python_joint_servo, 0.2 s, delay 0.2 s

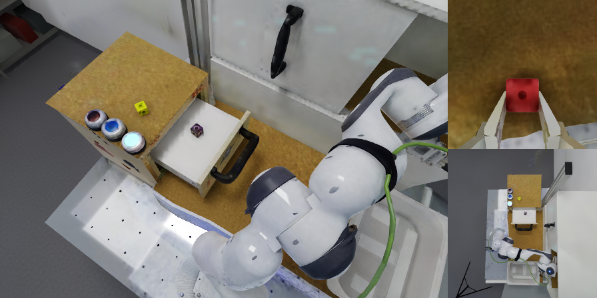R joints -15 14 -7 -88 6 126 31, 688 -257 260, 42 -8 -91, -16 -99 2, 35. Camera 4 24 926, 37 22 -90, 53 -85 1
arm.servo_j([-0.259, 0.247, -0.127, -1.538, 0.105, 2.204, 0.542])
arm.gripper.move(0.035)

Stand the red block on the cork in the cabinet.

arm.servo_j([-0.257, 0.261, -0.117, -1.521, 0.127, 2.198, 0.531])
arm.gripper.move(0.000)
